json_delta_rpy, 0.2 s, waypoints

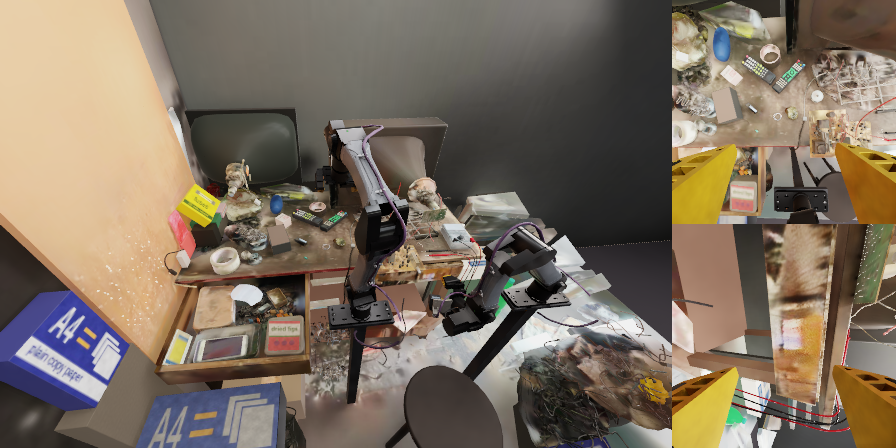R 114 -43 -73, 95 15 -28, 28 0 96, 93. L 277 356 313, 51 2 -86, 0 -100 -3, 93. Camera -441 440 729, 78 -9 -62, -11 -99 0

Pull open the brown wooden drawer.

{"right": {"position": {"x": 4.8, "y": -3.3, "z": 0.9}, "rotation": {"roll": -2.7, "pitch": -4.1, "yaw": 1.1}}}
